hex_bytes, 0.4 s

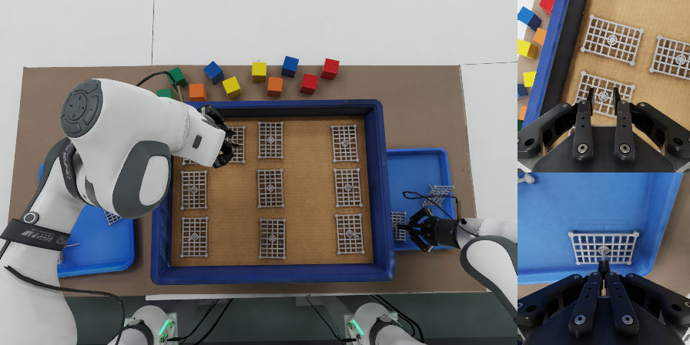R 461 817 -78, -42 91 3, -7 0 -100, 4. L -65 586 147, 40 91 12, 27 1 -96, 30. Camera 868, 0 99 12, 100 0 0

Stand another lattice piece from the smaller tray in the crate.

6D97FB5A2800800800FF46118C44407FC6DD806A8B
